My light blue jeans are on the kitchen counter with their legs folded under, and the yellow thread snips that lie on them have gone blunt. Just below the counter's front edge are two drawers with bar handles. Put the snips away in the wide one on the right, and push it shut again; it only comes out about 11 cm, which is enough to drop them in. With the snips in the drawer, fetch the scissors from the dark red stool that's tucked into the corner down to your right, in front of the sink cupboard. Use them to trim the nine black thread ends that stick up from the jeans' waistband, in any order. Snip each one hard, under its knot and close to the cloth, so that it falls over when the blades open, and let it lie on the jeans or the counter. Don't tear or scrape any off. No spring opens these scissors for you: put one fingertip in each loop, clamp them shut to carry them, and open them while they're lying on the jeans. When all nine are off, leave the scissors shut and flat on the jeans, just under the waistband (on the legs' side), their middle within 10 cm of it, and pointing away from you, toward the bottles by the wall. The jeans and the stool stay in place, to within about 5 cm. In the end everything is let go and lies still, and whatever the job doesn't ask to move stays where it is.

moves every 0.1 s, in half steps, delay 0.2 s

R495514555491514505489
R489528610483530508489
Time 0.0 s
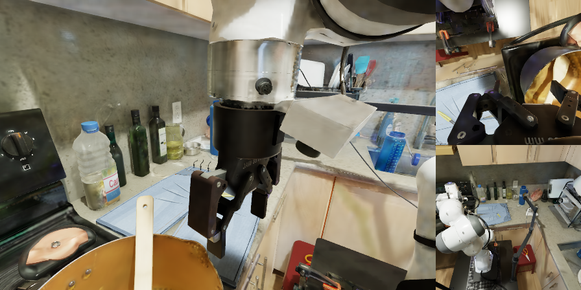C520 R509553302498600497435497424087e628473282

R486540658476542511480
R483550680471546512489
R484554685471546515480
R485554679471546515490
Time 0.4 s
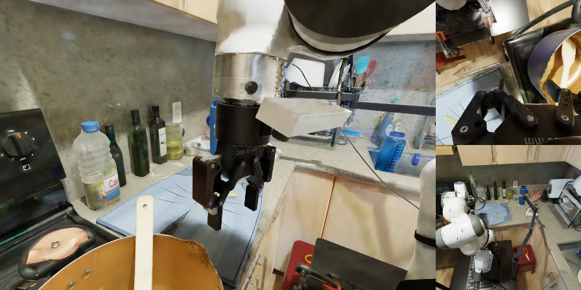C520 R508556317493599490424489436069e624471283

R494552672474546518483
R500548670478546520493
R515544666483544524489
R527542664487544525495
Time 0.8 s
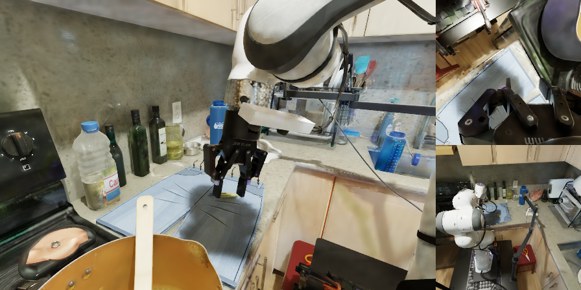C520 R508564344482596479412475459050e614466289

R547542661491546527494
R560542658495546529500
R579544654499546531500
R593546648503546533500
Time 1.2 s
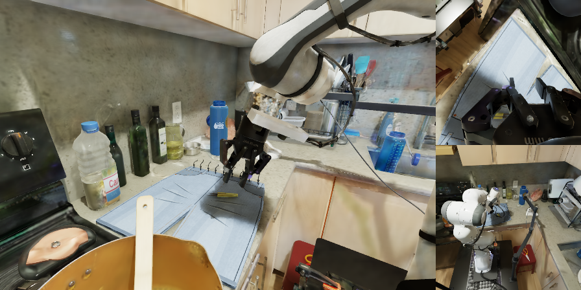C520 R513571368464591479409461483041e607463297

R605550641507546532500
R612554634509546531500
R616560620512544531500
R620566609515544529500
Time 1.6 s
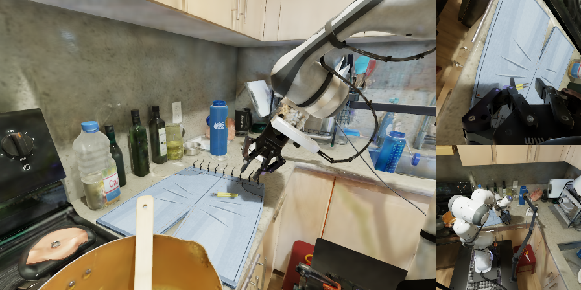C520 R527577391445583491416446505040e605463304

R626578590517544525500
R627586576520542522500
R631596558522542518500
R634602545524540517500
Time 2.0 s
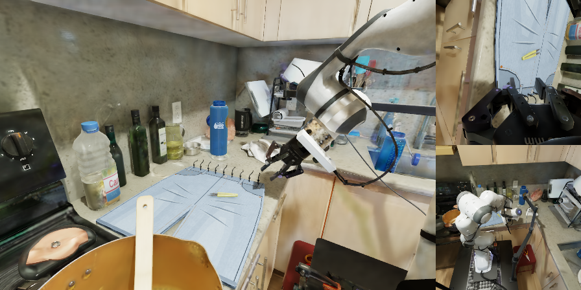C520 R545586407432572511430431520040e603463312

R630604533524538517500
R629606532525536516500
R613610531524532512500
R597616531523526510500
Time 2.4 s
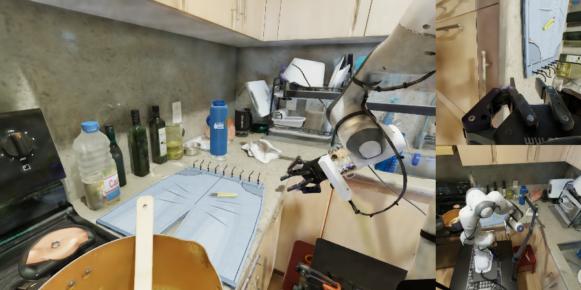C520 R564600413428561534445421527040e595465324

R573622529522520508500
R553624529519516508500
R534596524512510503500
R521564517506504501500
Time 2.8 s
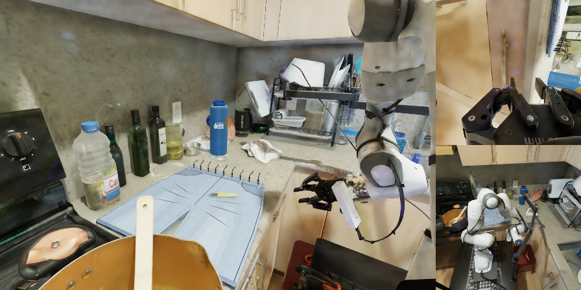C520 R577613416430549552457413524040e581474345

R511530517
R506504518
R505492516507502502500
R505490513507502502500
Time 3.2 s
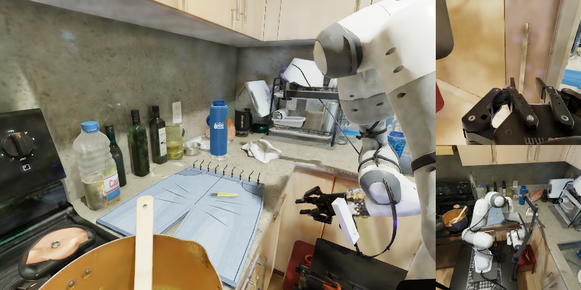C520 R580625417431548554458413524040e576486358

R503494508
R502496503
hold
hold
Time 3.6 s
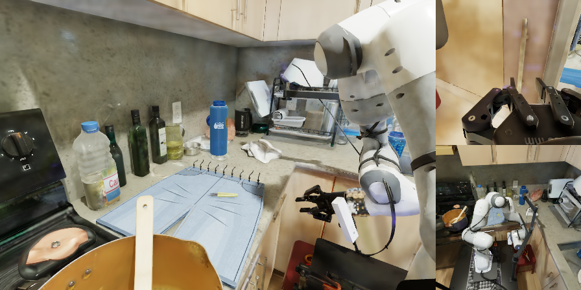C520 R580624419431546555459412522040e576486359

hold
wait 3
R492508516497498500500
R485518532496496498500
R475528550495494496500
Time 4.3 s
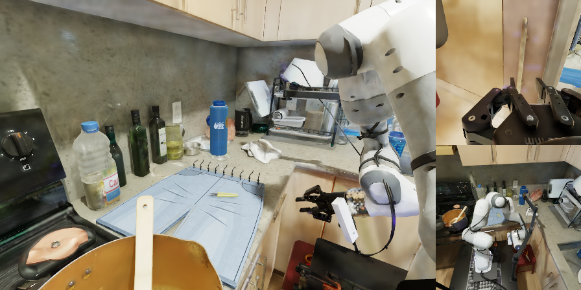C520 R580624419431546556459412522040e577486359

R474542558491494495500
R475552555488496494500
R475554550486496495500
R478552537486498495500
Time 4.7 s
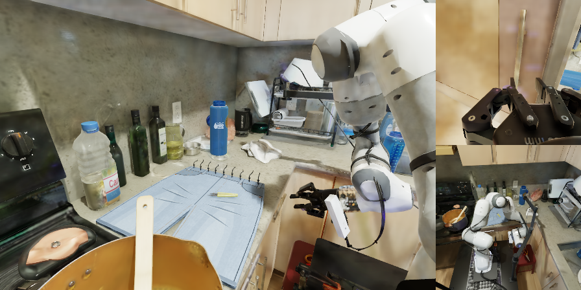C520 R576624425429545554458411519040e575488361

R481548528488500497500
R483542524489500496500
R484538518489502496500
R484534518489502496500
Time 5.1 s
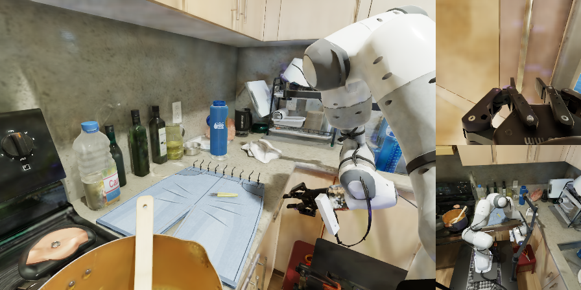C520 R572629431428546552457412519040e572492364

R482530516490502497500
R484526515490502497500
R487526513490502497500
R493524508489502496489
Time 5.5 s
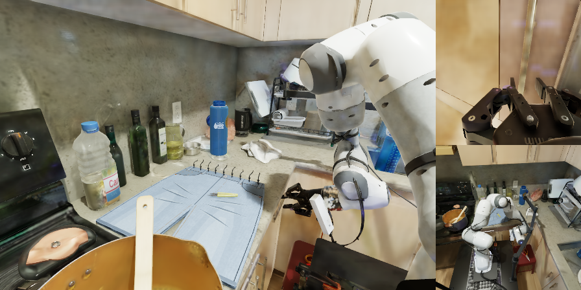C520 R569631433428546552457412519040e571494365

R497520502489502496489
R498520501489502496462
R500518500492502496470
R500518500492502496472
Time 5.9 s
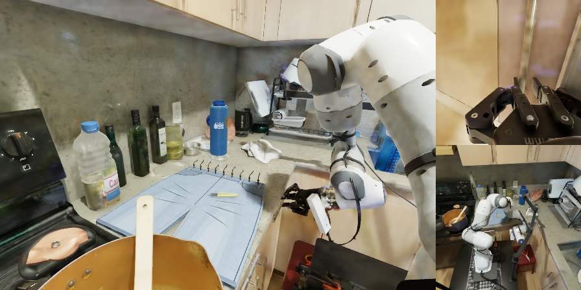C520 R568631435428546552457412520028e571495365

R496512501493500498482
R494508502493500498488
R494508502493500498488
R494508502496500498488
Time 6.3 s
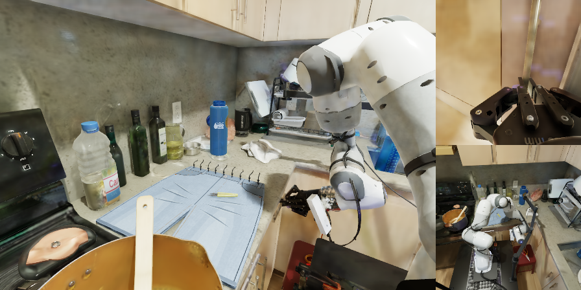C520 R568633434429548552457412521012e570495365

R494508502
R494508502
R494508502
R494508502
R505506496
R513502490
R534502479
R554502468
R581502454
R604502442
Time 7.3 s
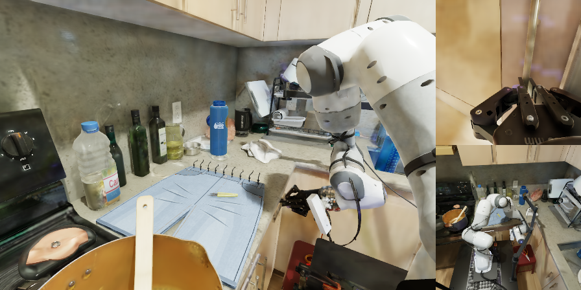C520 R569633434429548552457413522012e570495365

R616502435
R620500432
R609500438
R597500445
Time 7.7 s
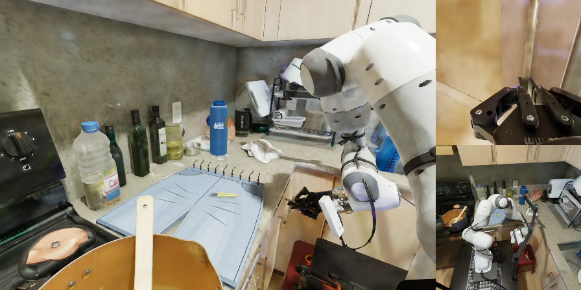C520 R578633429429549550456413524012e574495366

R574500458
R558500467
R540500476
R529500482
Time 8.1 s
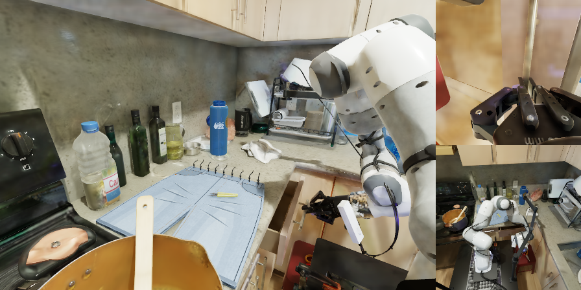C520 R589633423430550551457413524012e579496368

R526500485502498499522
R525500486502498499522
R525500486502498499521
R510498490503498500512
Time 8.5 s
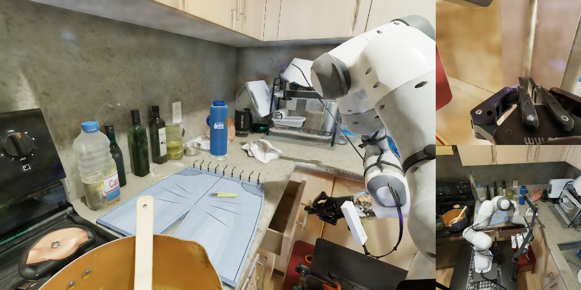C520 R592633422430550551456414525017e580496369

R494496495
R483498498
R482498499
R486500501
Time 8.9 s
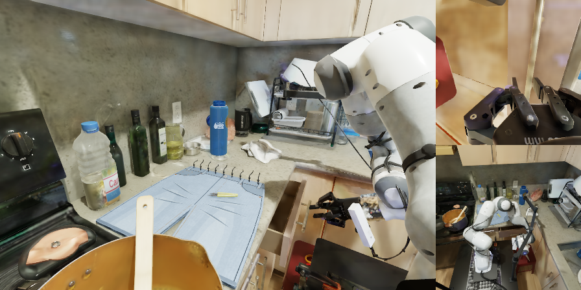C520 R596633420430550552456414524034e582497369

R490500500
R494500499
R498498501
hold
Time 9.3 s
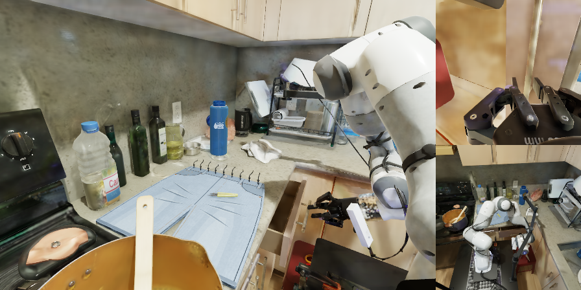C520 R594633420429549551456413523034e582497369

R508494497
R514490492
R526482482
R537474476
R535446467
R529420462500502500500
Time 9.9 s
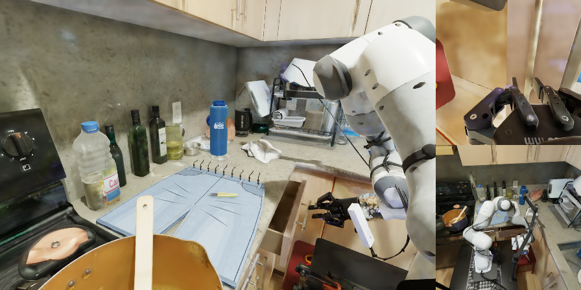C520 R595633419429550550455414523034e582496369

R479388460499500498507
R430366463496500495507
R383362464488498491509
R353360465483496491500
